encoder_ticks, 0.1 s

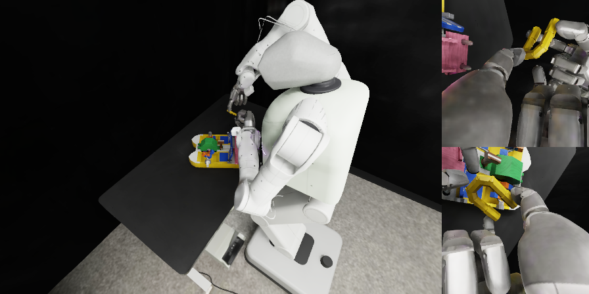R joints 149 -15 -82 106 41 -4 -21, 421 -146 240, -14 69 -71, -21 68 70, 43, tips -50 -71 199, -49 -127 200, -24 -79 96, -4 -83 91, 16 -88 80. L joints 28 -20 28 101 127 -7 -13, 371 -139 228, 92 -33 -21, -11 -74 66, 22, tips -43 79 195, -43 109 195, -25 76 100, -5 79 94, 14 83 85. Camera -22 656 935, 36 -57 -74, -84 -54 0
3738,1882,1119,3254,2517,2000,1812,43,-50,-71,199,-49,-127,200,-24,-79,96,-4,-83,91,16,-88,80,2363,1826,2362,3196,3492,1971,1903,22,-43,79,195,-43,109,195,-25,76,100,-5,79,94,14,83,85

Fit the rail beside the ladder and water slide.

3738,1882,1119,3254,2517,2000,1812,29,-50,-70,199,-49,-127,200,-24,-79,96,-4,-83,91,16,-88,80,2367,1831,2363,3189,3494,1968,1903,20,-43,79,195,-43,109,195,-25,76,100,-5,79,94,14,83,85
